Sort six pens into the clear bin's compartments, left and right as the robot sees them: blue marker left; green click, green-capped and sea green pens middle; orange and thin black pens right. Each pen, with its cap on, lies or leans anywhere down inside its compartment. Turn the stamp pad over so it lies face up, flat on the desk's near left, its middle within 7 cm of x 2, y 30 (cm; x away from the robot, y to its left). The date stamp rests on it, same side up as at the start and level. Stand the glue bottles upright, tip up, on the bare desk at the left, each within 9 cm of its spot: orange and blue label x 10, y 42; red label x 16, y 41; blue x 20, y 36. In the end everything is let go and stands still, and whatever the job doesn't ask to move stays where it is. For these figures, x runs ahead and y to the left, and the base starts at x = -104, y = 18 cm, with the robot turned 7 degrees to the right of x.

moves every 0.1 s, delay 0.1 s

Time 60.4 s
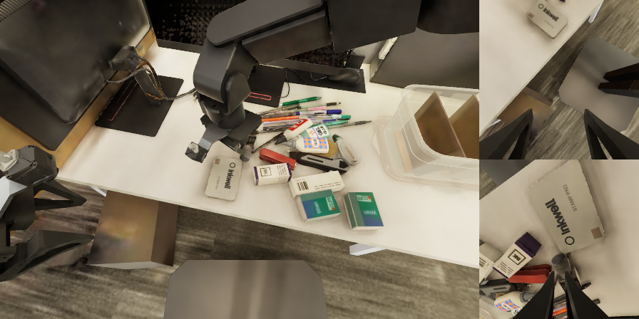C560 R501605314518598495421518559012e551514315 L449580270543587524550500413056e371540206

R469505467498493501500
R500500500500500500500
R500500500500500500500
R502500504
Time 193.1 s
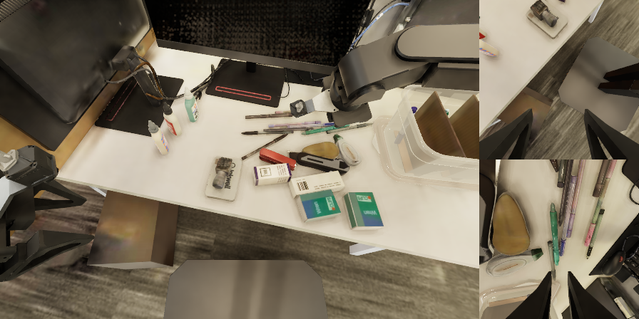C560 R557602337519592535481468593018e615525296 L449580270543587524550500413056e371540206

R490527501497498495500e476506516
R497524502e484503511
R504519503499500497500
R502513506
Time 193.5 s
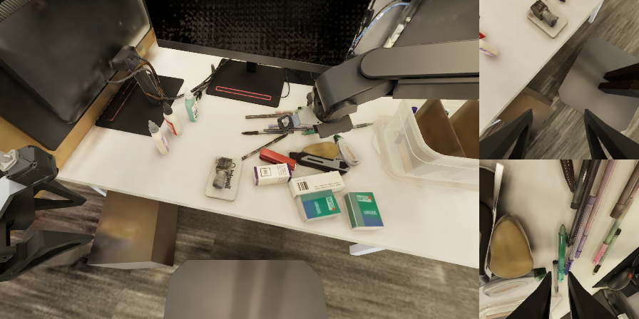C560 R554611337523592533478472594018e608528301 L449580270543587524550500413056e371540206

R499513503
R499514501
R499515500
R499517498e489504506
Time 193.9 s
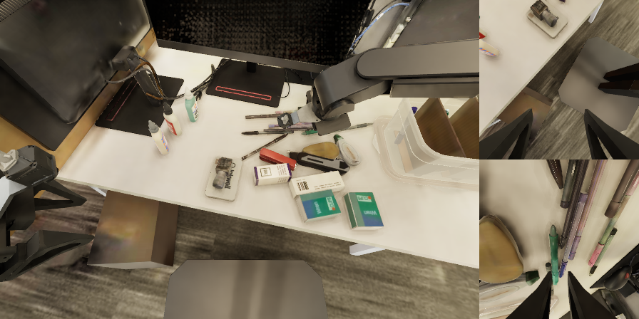C560 R554612340523591534478471593018e607528302 L449580270543587524550500413056e371540206

R499516498e489502506
R500510498499499497500
R500505501
R499504502
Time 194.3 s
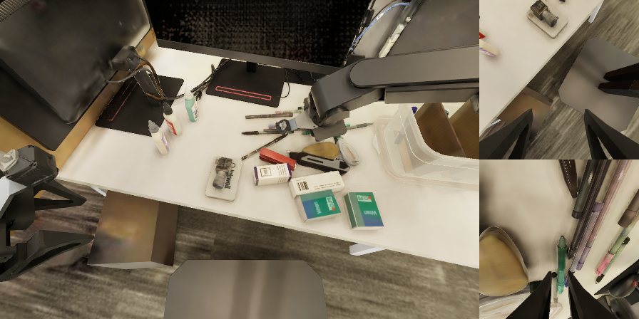C560 R554616339524591533478472594018e605529303 L449580270543587524550500413056e371540206

R499504501
R500504501
R500503501
R499503500
R499502500
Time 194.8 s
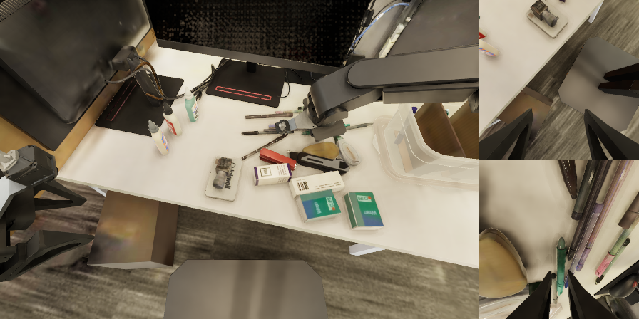C560 R554616339524591533478472594018e604529303 L449580270543587524550500413056e371540206

hold
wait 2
R504503500
R507505501500501501500
R507508501
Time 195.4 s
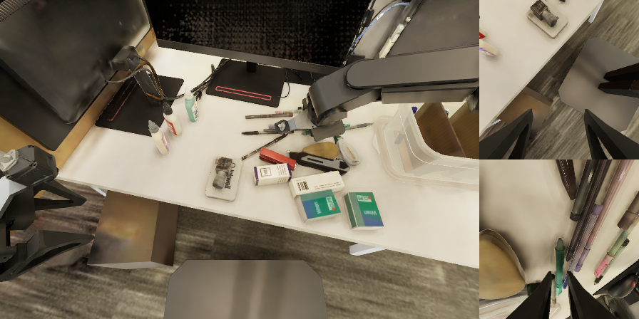C560 R554617340524591534477472593018e604529304 L449580270543587524550500413056e371540206

R506510500
R505513498
R503514498
R503510498
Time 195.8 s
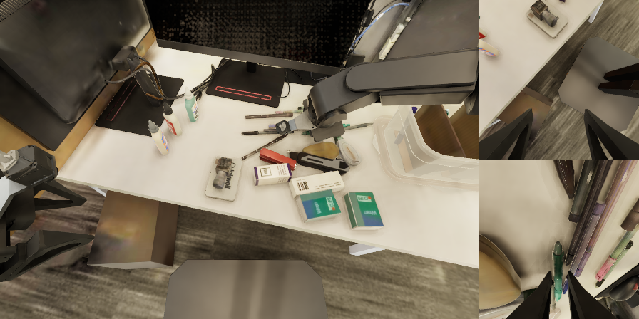C560 R555619341524591534478471593018e604530304 L449580270543587524550500413056e371540206

R501505498
R499503498499500500495
R499503498499500500495
R499503497
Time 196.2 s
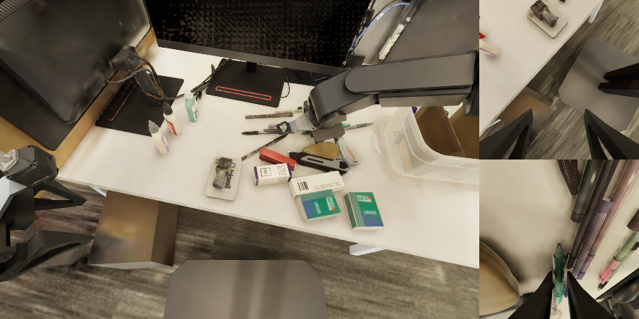C560 R556620341525591534479471593014e604531304 L449580270543587524550500413056e371540206

R500503497
R500503497
R500502498
R500502498
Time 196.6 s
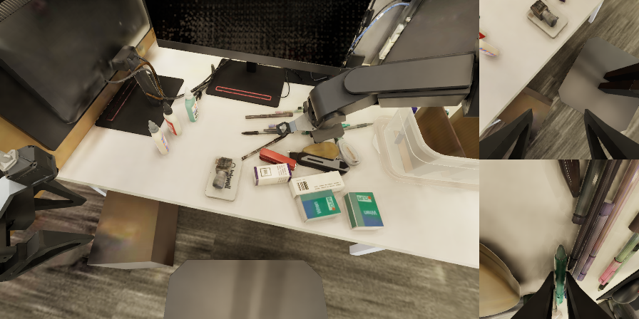C560 R555620341525591533479471593013e604531304 L449580270543587524550500413056e371540206

R500502499
R500502498500500500487
R500502498500500500487
R500502498499500500491
R500501498499500500491
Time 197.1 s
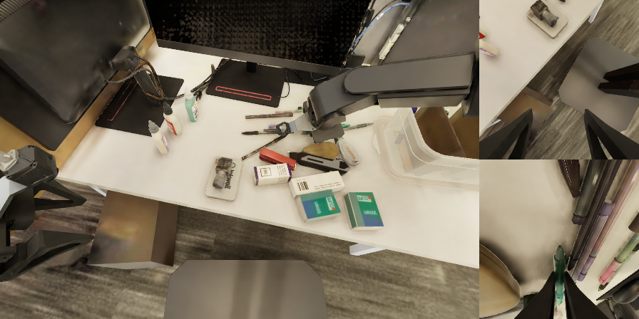C560 R555621341525591533479471593010e604531304 L449580270543587524550500413056e371540206

R500501499500500500491
R500497501
R500494502
R500488503
R500483505
R499476507
R499467509
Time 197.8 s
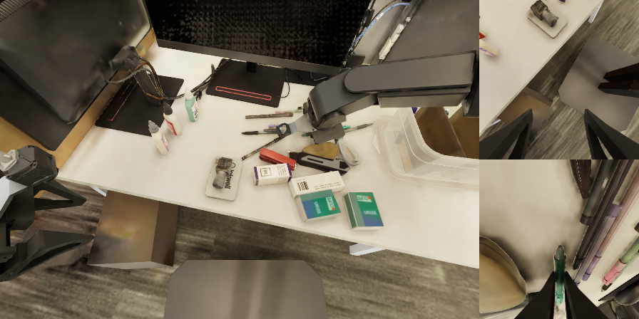C560 R555620339525592531479474594009e604531304 L449580270543587524550500413056e371540206

R500472511503500501491
R500482509503500501491
R501490506
R501491505
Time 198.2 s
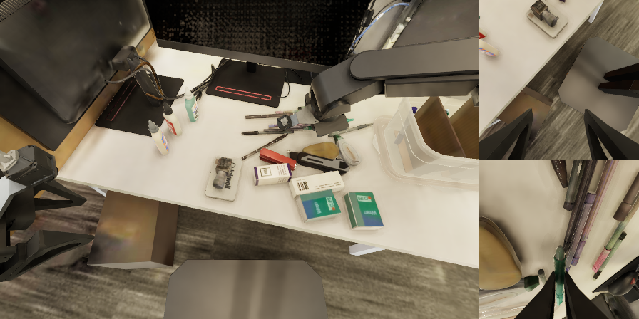C560 R555615340525592531478474594009e604527303 L449580270543587524550500413056e371540206

R501491505
R501491505
R501491505
R500494504
R500498502
hold
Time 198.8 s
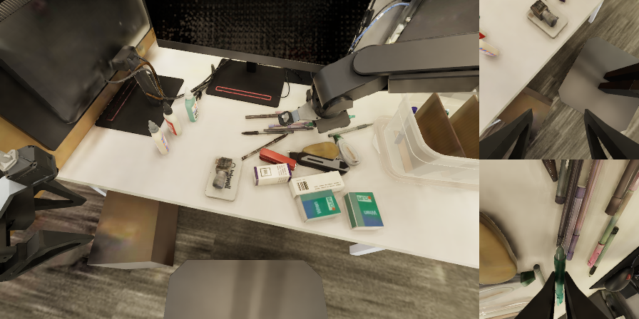C560 R555612342525591533479472594009e606525302 L449580270543587524550500413056e371540206

hold
R503481494503506504491
R507463488506511508491
R509453484507511510491
R507455482507511510491
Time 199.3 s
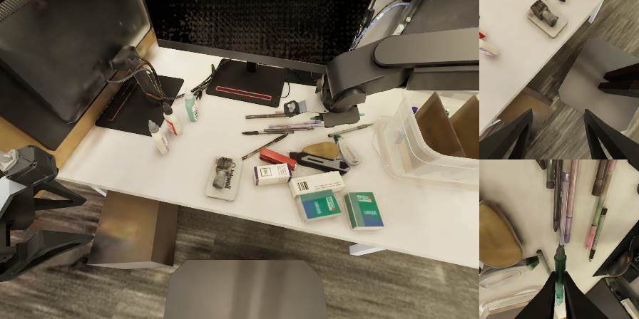C560 R558603339523591535492466594009e612523299 L449580270543587524550500413056e371540206

R503456481507510510491
R504456481506510510491e523478477
R511459484506509509491e524476473
R518463485506507508491
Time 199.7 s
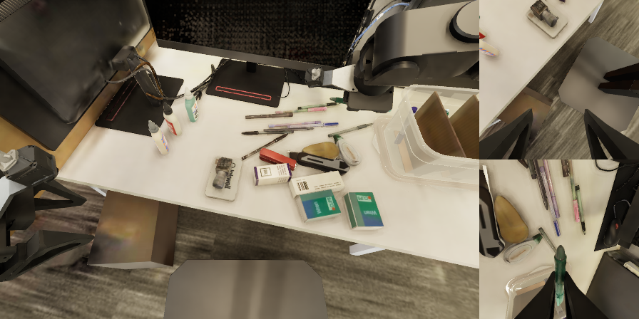C560 R561585333516590540514458590009e624516288 L449580270543587524550500413056e371540206

R527481486503504509491
R532488491502501509491
R531493495501503506491
R531493498501503506491
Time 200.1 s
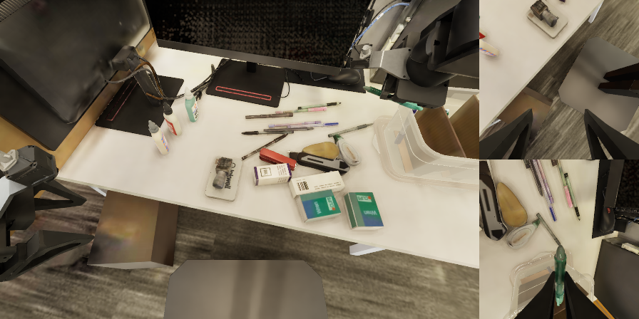C560 R574576328507590543526457586009e636511270 L449580270543587524549500413056e371540206

R531495497501500507491
R537494500502503506491
R541494501502504506491
R539494501502502507491
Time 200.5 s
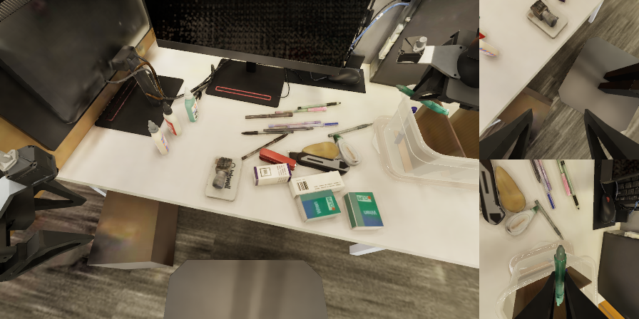C560 R584574325496590543527459587009e643511255 L449580270543587524549500413056e371540206

R540494501501504506491
R539496502501504506491
R534496503502503508491
R534500502502504512491
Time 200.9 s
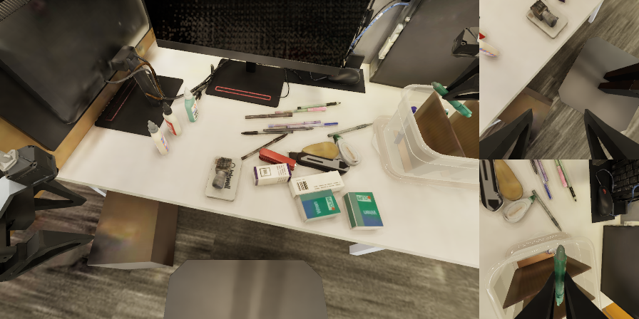C560 R595573324487589544531462587009e647511244 L449580270543587524550500413056e371540206

R532503502503504515491
R531508502502504516491
R528512500500504517491
R527519498499504516491
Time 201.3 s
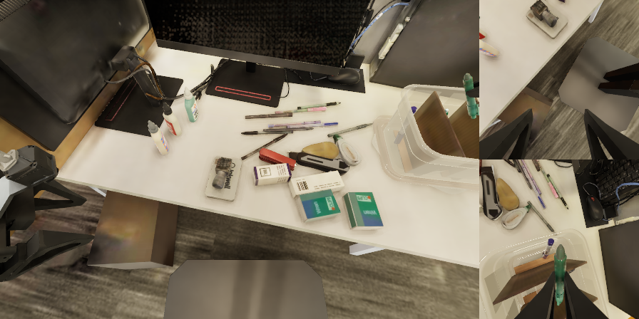C560 R603571325465580549541466585009e649512234 L449580270543587524550500413056e371540206

R527522498500503517491
R525528496498503513491
R524530497497504509491
R517535496497502507491
